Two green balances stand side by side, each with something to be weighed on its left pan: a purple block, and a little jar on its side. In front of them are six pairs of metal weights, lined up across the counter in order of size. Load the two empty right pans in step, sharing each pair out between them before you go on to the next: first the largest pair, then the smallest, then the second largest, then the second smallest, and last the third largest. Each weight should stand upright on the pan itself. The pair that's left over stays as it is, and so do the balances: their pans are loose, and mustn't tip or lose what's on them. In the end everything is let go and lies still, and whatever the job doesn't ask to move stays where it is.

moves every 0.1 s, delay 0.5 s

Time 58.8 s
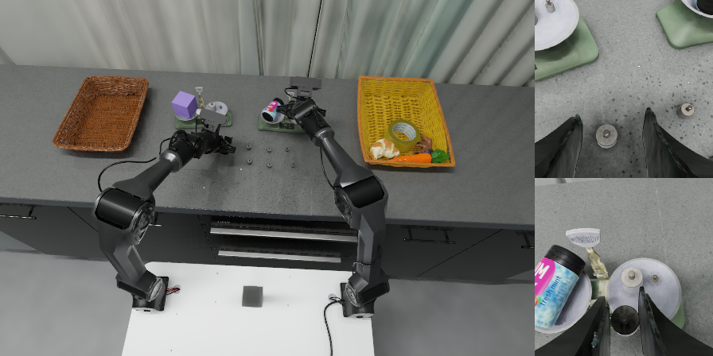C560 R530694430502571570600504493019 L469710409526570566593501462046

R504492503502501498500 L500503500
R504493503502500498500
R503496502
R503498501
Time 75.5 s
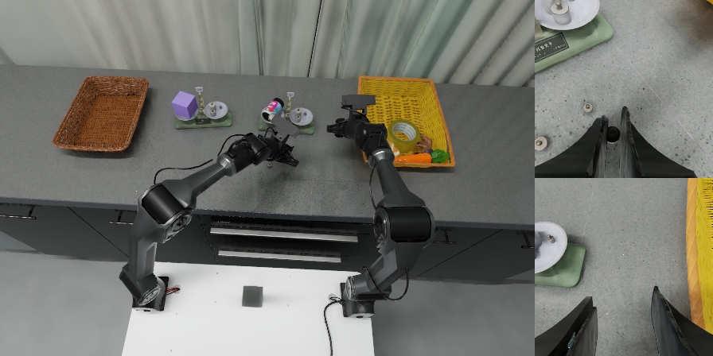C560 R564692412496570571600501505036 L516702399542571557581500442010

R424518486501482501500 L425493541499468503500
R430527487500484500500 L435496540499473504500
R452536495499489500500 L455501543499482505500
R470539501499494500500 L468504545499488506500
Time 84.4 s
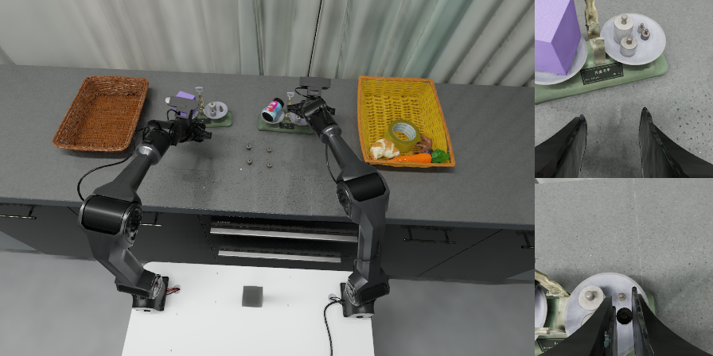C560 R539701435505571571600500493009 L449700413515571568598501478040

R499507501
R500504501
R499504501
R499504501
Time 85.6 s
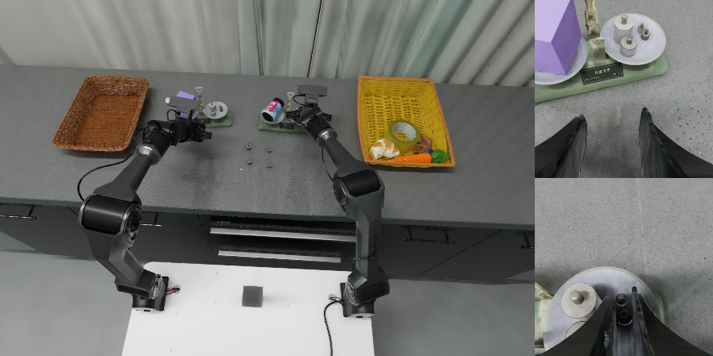C560 R539709437505570571600501493009 L449700413515571568598501478040

R500500500500499500506
hold
hold
hold
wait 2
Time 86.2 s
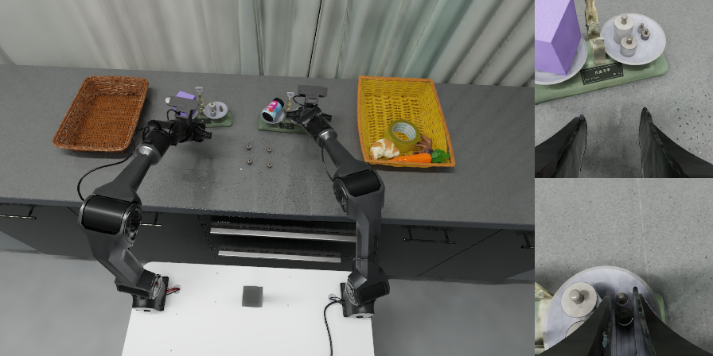C560 R538709437504570571600502493014 L449700413515571568598501478040

hold
R500495499501500500500
R501490499502501501500
R501480499504501501500
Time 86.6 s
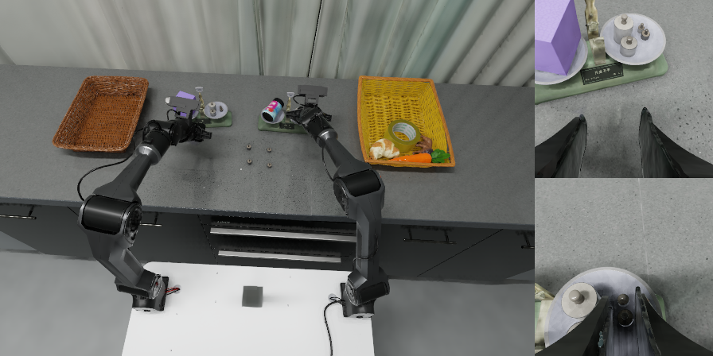C560 R538709437504570571600501493014 L449700413515571568598501478040

R500470500506501501500
R499463488505500501500
R498460476504499501500
R495467455503495501500
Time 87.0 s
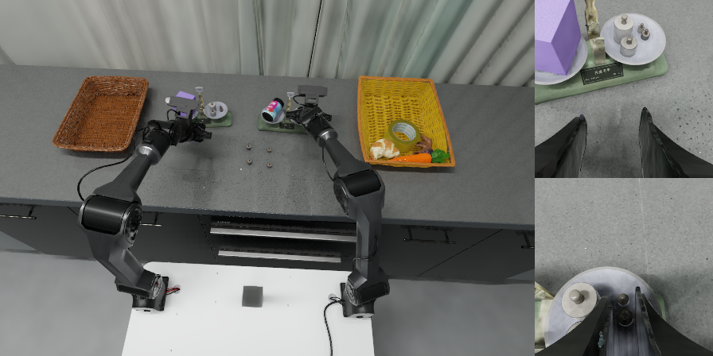C560 R539709437504570571600501493014 L449700413515571568598501478040

R491477440502491500500
R476487436502485500526
R463492439503479500526
R442497450502473499513
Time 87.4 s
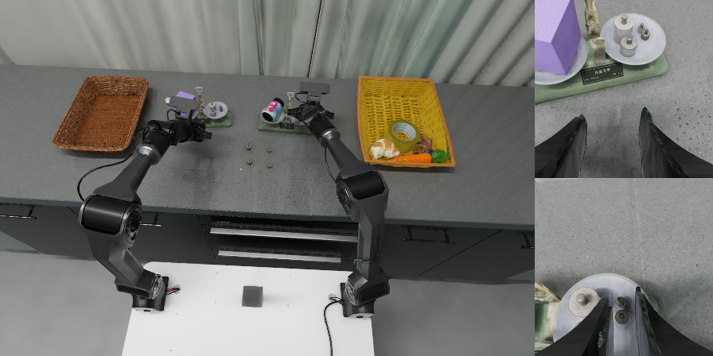C560 R540701434504568574600502493014 L449700413515571568598501478040

R428502459501469499500
R419507465500467499500
R416510467500467500500
R421517469500470500500
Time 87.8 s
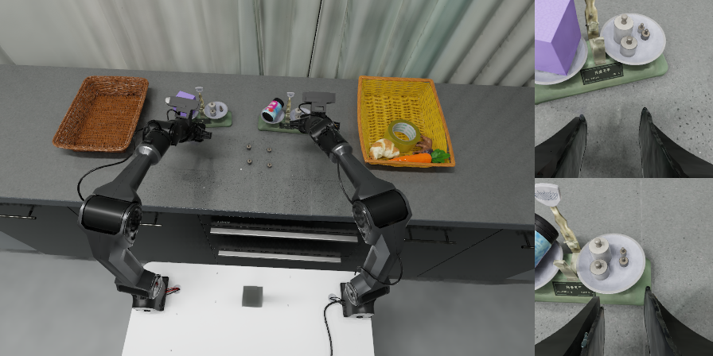C560 R536695413495567574600502505038 L449700413515571568598501478040

R425524472500473500500
R442532483499482500500
R456536492498489500500
R473531502498496501500
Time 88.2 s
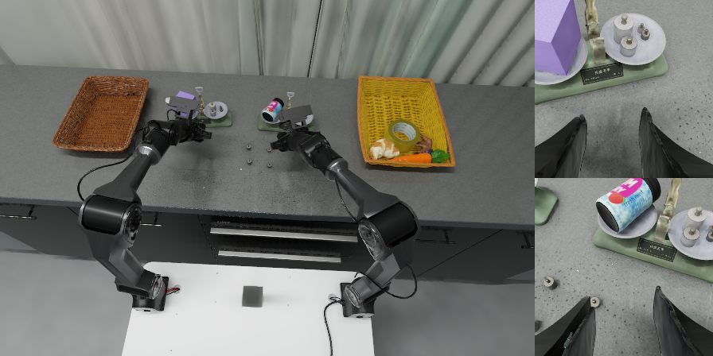C560 R513695400471568567592500540039 L449700413515571568598501478040

R484526508
R489515507
R491508505
R493504504
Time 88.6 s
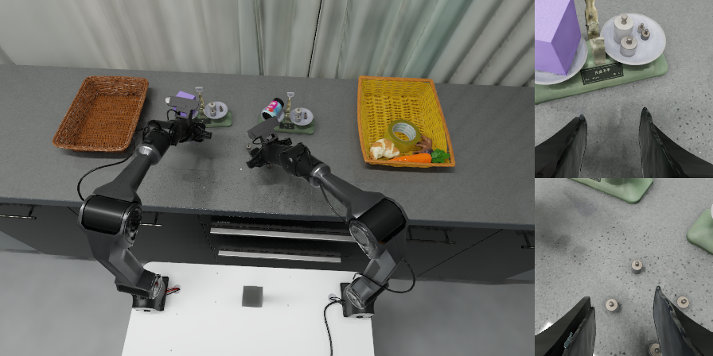C560 R494703392456570557579499561039 L449700413515571568598501478040

R494503503
R494503503
R495502502
R496500502
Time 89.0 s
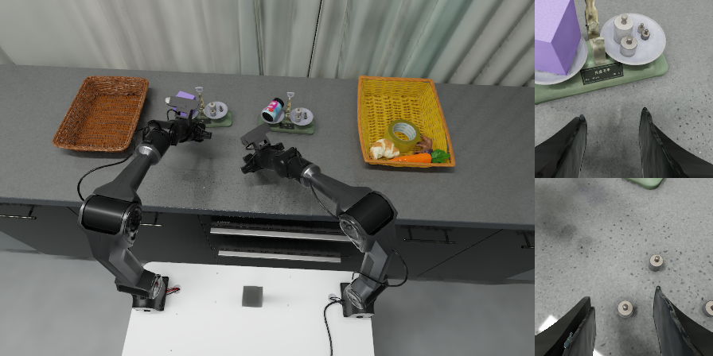C560 R492709393456571555578499563039 L449700413515571568598501478040

R497498501
R497497501
R498498501
hold
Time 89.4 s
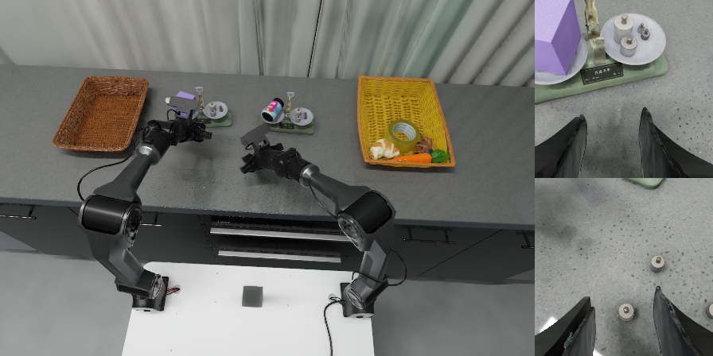C560 R491710394456570556578500562039 L449700413515571568598501478040

hold
hold
R499504501
R499509502
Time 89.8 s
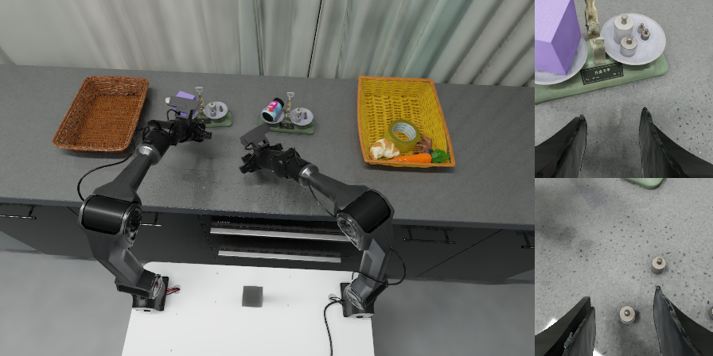C560 R491710395455570556579501562039 L449700413515571568598501478040

R498516503
R498520503
R500519502
R501516501
R501510499
R501507498
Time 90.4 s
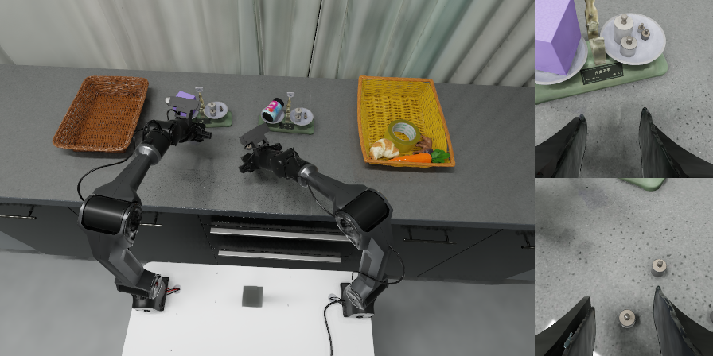C560 R490711396455569556579501562039 L449700413515571568598501478040

R502505498
R503504498
R503504497
R503504497
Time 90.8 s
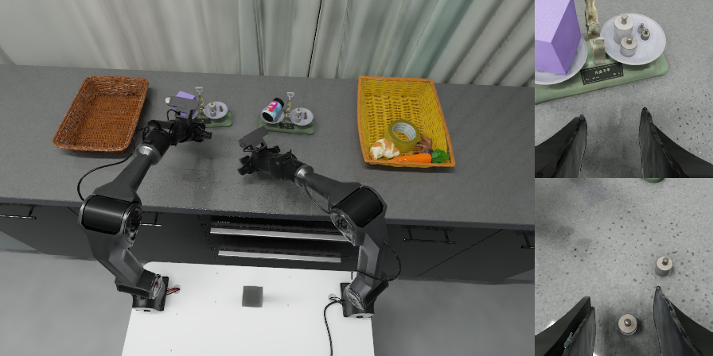C560 R489716397454569556578501562039 L449700413515571568598501478040

R502503498
hold
R500500499500500499470
R500499499500500499470
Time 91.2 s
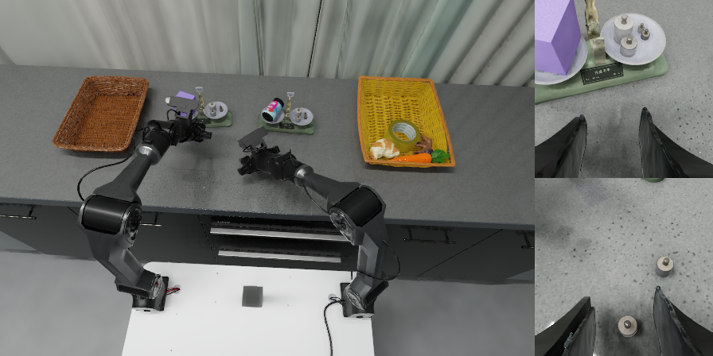C560 R489716397455569556578501562039 L449700413515571568598501478040

R501499500500501500483
hold
hold
hold
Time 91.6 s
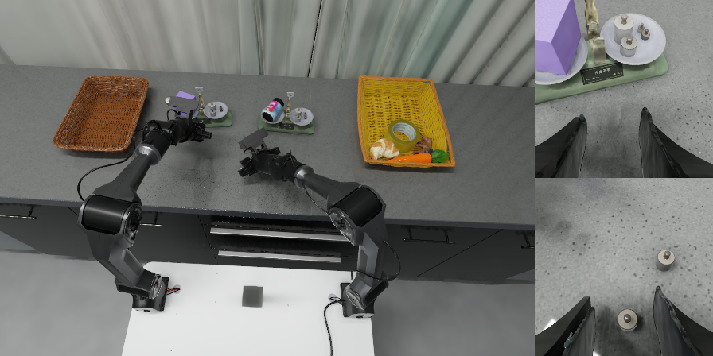C560 R489717396455570556578501562027 L449700413515571568598501478040

R500499500500500500506
hold
R500488499
R500477500
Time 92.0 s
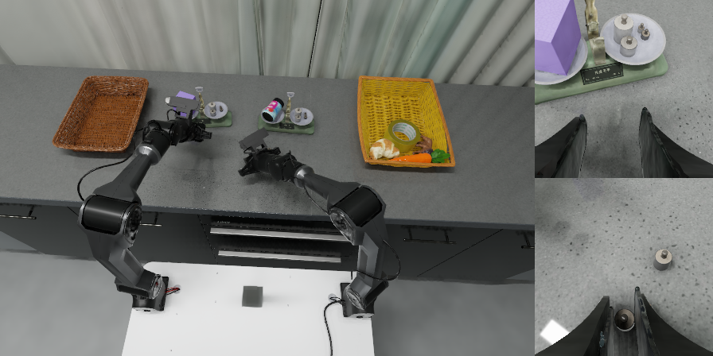C560 R490717396456570556579501562013 L449700413515571568598501478040

R504458502500502500500
R507442505501505501500
R529447514501514501500 L508500499500502500500
R550458522500521501500 L516500498500504500500
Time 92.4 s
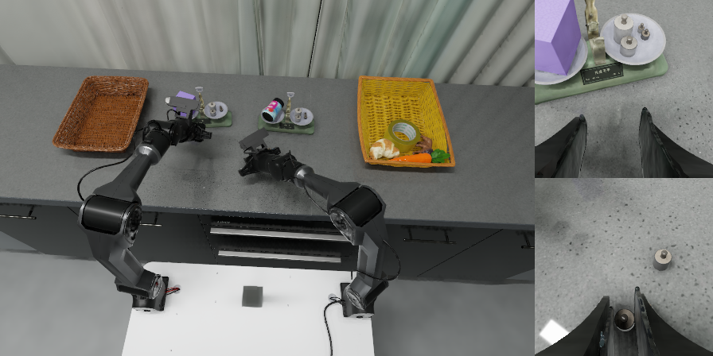C560 R490717396456570556579501561013 L449700413515571568598501478040

R572474531500529501500 L537499496500508500500
R583482536500534500500 L555498494500513499500
R585485538500536501500 L570497492501516499500
R585487538500535500500 L577497490501517499500
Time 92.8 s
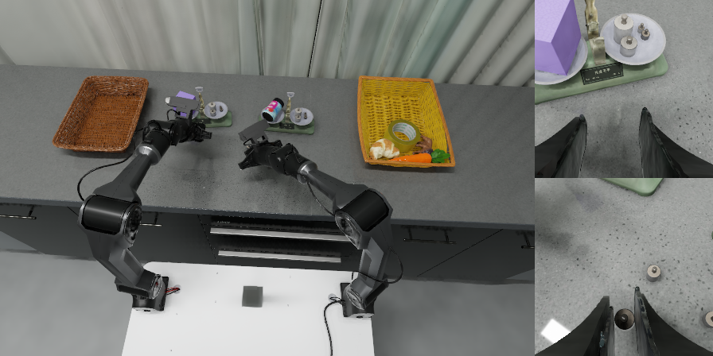C560 R492703397459570558582501558013 L449700413515571568598501478040

R570487539500529500500 L575503489501516500500
R556488540500523499500 L570509489500515500500
R534496546499514498500 L549517496500510500500
R520501550499509497500 L532521503501506500500
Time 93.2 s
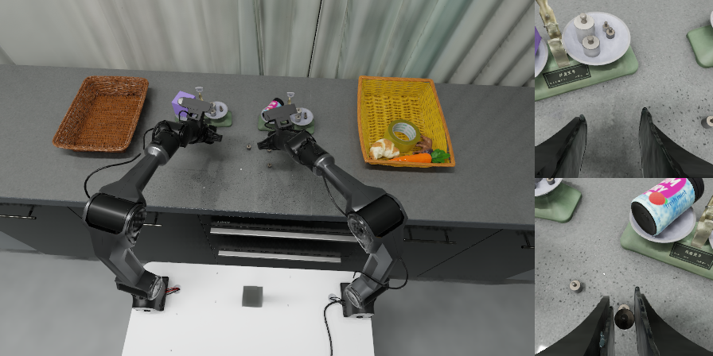C560 R517697407481571568597502525013 L464700411523571566594500467040

R511504542499504497500 L516517508503503499500
R507505531499502497500 L506512510503501499500
R506503517499501497500 L503504507503500499500
R506499508 L501499503
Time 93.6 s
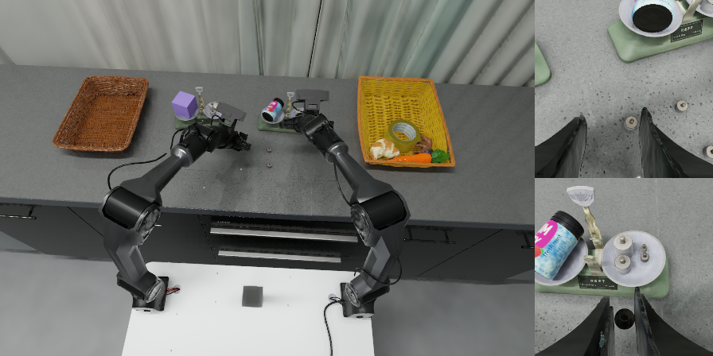C560 R535691420499569572600504497013 L487705406534573560587500451040

R506497503 L500496501
R506496502 L500495501
R506496502 L500495501
R506496501 L501495501
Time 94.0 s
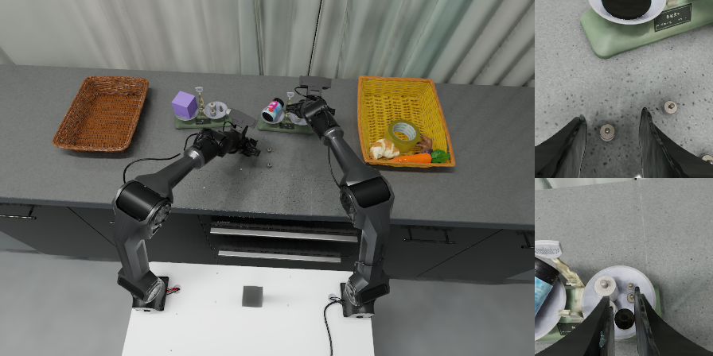C560 R537694431502570571600503493013 L490711408535572560586500449040

R505497501 L500495501
R503498501 L500496500
R502498501 L500496500
L500496500
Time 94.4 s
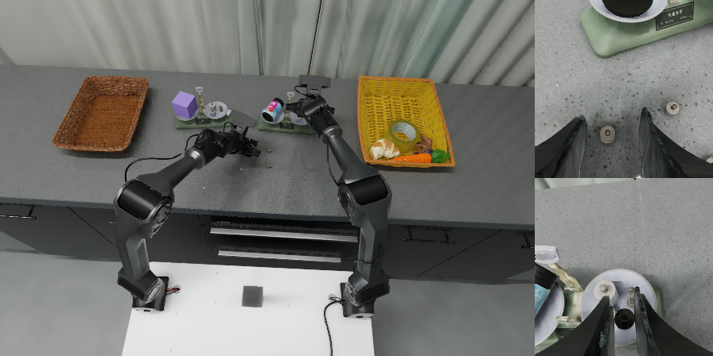C560 R537694431503571571600503493013 L490711409535572560586500449040

L500497500
L500498500
hold
hold
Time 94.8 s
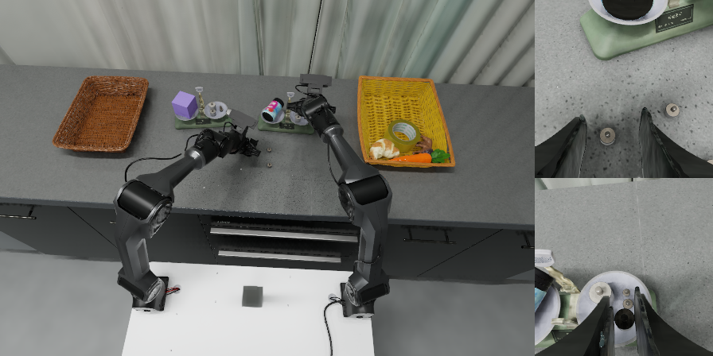C560 R538693432504571571600502493013 L491711409535571560586500449040

hold
R501509501 L500505501
R501517503 L500511502
R500527505 L500519504
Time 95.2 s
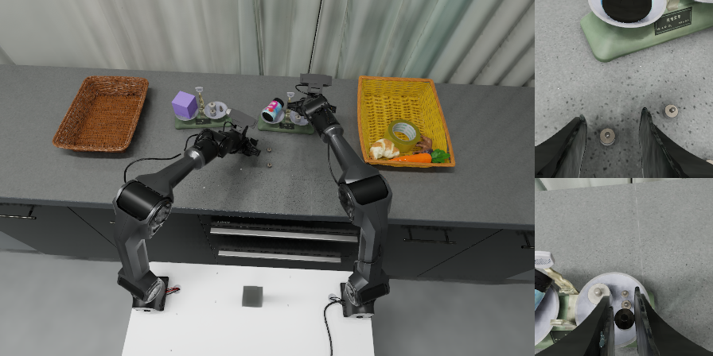C560 R538693432504570571600501493013 L491710409536571561586500449040

R499535506 L500526505
R498530505 L500525504
R498523503 L499521503
R498515502 L499513503
R498512501 L499508502
R498508501 L499506501
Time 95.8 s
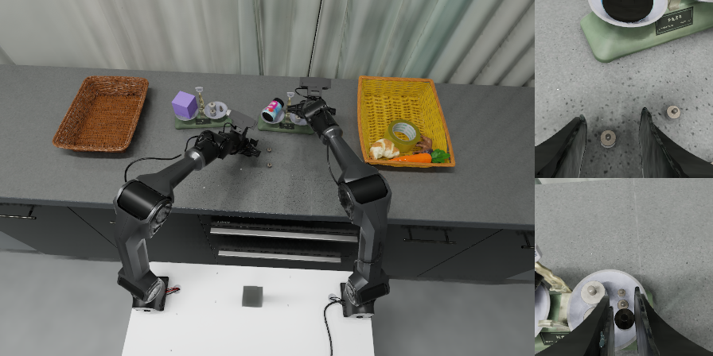C560 R539700433505571571600500493013 L491713410536570562586501449040

R499505500 L499506501
R499503499 L499506501
R499502499 L499506501
R499502499 L499505500
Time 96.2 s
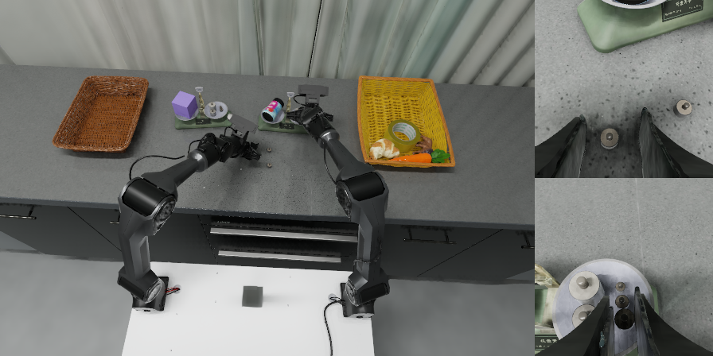C560 R539706434505570571600500493013 L491717410536570562586501449040

R499502499 L499503500
R499502499
hold
hold
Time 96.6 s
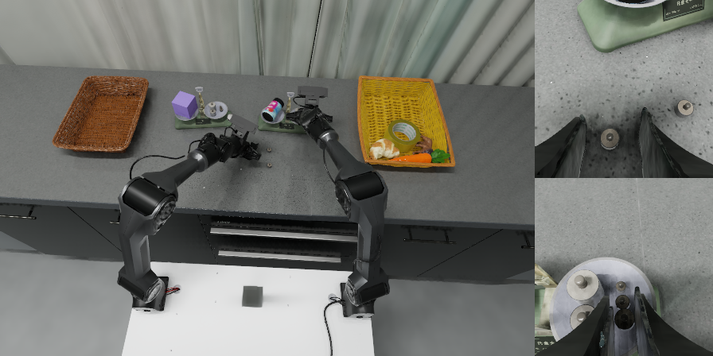C560 R539707434505570571600500493013 L491718410536571561586501449040

hold
hold
R500500499500500500514 L500500500500500500470
R500500499500500500506 L500500500500500500470
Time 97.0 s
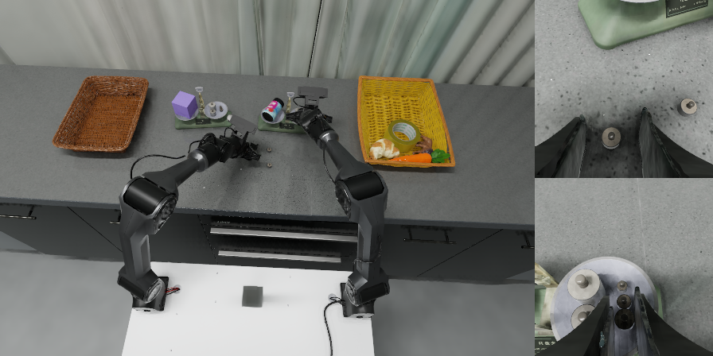C560 R538707434504570571600501493013 L491719410536571561586501449040

L500500500500500500483
hold
hold
hold
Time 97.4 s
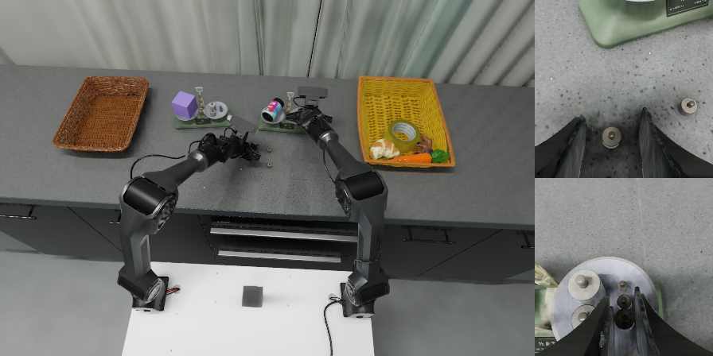C560 R538708434504570571600501493017 L491719410536571561586501449028

hold
hold
hold
R500494500501500500500 L500488500
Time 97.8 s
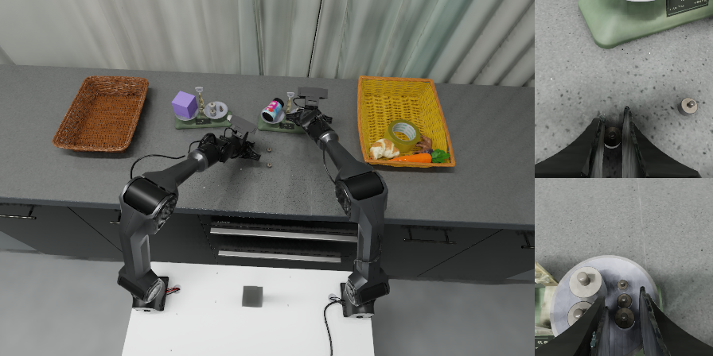C560 R538708434504570571600501493020 L491719410536571561586501449014

R500489500503499500500 L500476500
R500478498505498501500 L494455503499492500500
R500470497506497501500 L488436506500484499500
R501464482506493501500 L466436515501468500500
R503464466505490500500 L447446522501456500500
R505471455504489500500 L439461529500453501500
R504477452504490500500 L438470534500455501500
R502486464500492500500 L451483541499468503500
R500493475496495499500 L462492546499479504500
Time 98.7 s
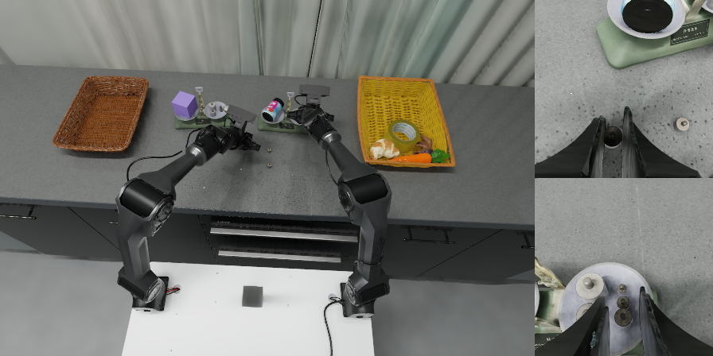C560 R539700431502567574600502495020 L487704413527571565593499463014

R498499489496497500500 L474497537499489505500
R499505496496498500500 L481499526499494505500
R497506501 L487496511499496504500
R497507503 L490492502500497503500
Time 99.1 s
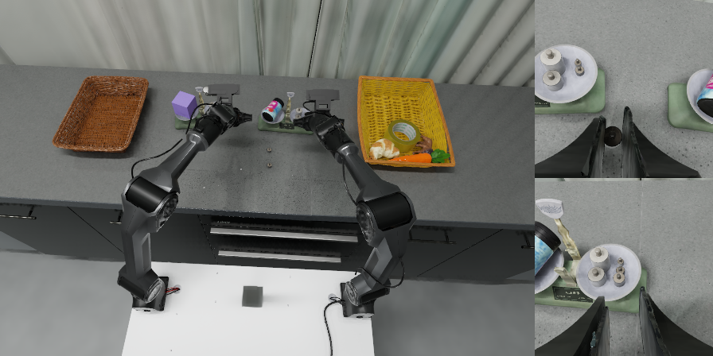C560 R541690415495565576600501506020 L472694426496571570600496509014

R498506503 L491489497501498503500
R498505504 L491487496501498503500
R498505504 L491487497501498503500
R498504504 L491487497501498503500
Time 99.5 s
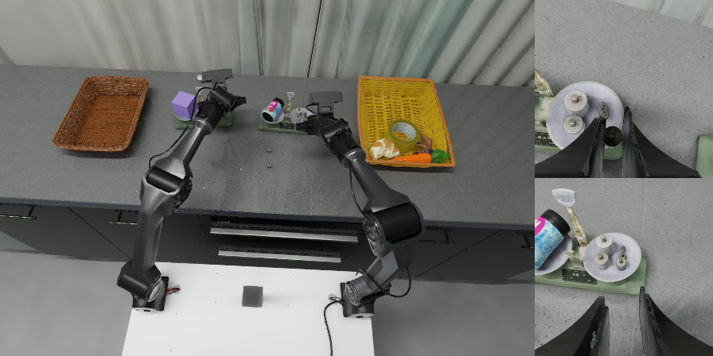C560 R541688412494567574600500508020 L468696438490572568599498517014

R498503503 L492488497501498503500
R498501503 L493491498502498503500
R499498502 L495492499
R499498502 L498496500
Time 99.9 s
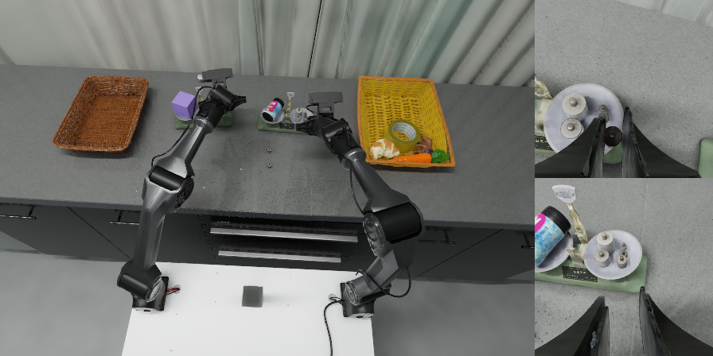C560 R541689412493568573600501509020 L468697438490573568598498517014

hold
L501503499
L502503499
L501502500
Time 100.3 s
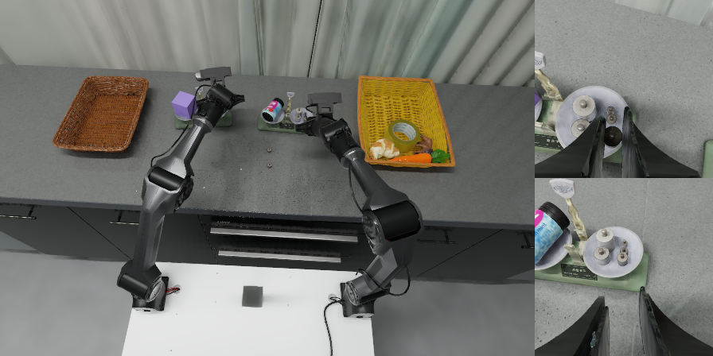C560 R541690412493568573600501509020 L466693437487571569598501519014

hold
hold
L501509503
L502518506
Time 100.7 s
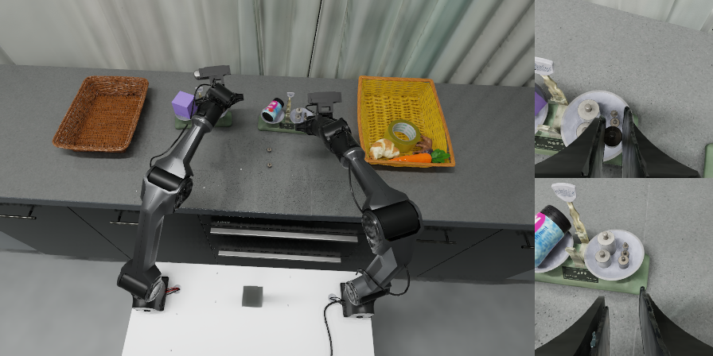C560 R541690413493568573600501509020 L465693437486571569598501519014

L501529509500501500500
L501537510
L501534509
L500527507
L498518506
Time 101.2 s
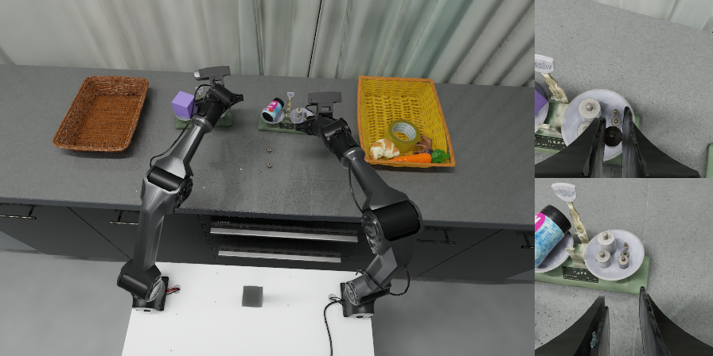C560 R541690413493568573600501509019 L465695437485571569598501520014

L498514505
L497510504
L498507502
L498505502
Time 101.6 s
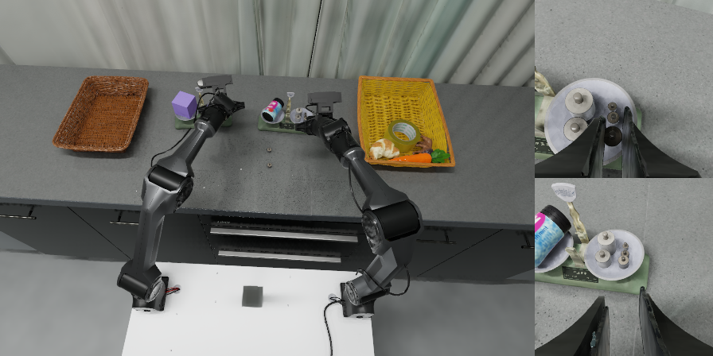C560 R541690413493568573600501509019 L466705439486572568598501519014

L498503502
L498503502
L498503502
L499503501
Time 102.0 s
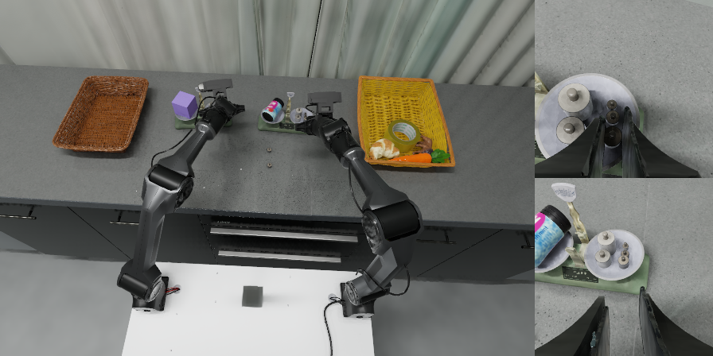C560 R541690413493568573600501509019 L466708439486571569598501518014

L499502501
hold
hold
hold
hold
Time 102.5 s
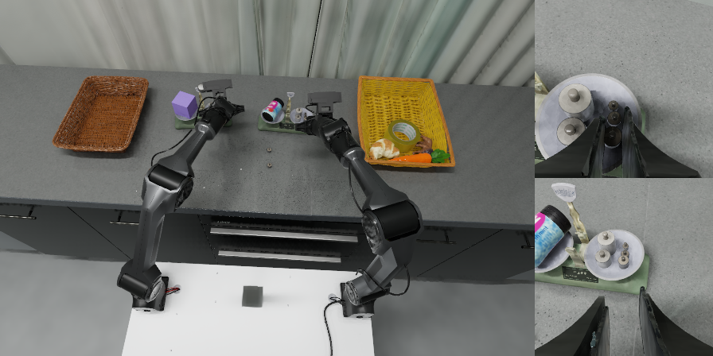C560 R541690413493568573600501509019 L465708440486571569598501519014

hold
L501500500500500499506
L501500500500500499506
hold
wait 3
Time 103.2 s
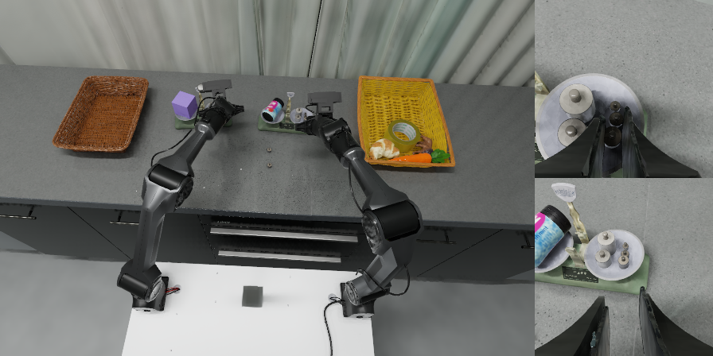C560 R541690413493568573600501509019 L465709440486571569598501519015

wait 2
L500494500501501500500
L500489500503501499500
L499477497505504499500
L497466494506506499500
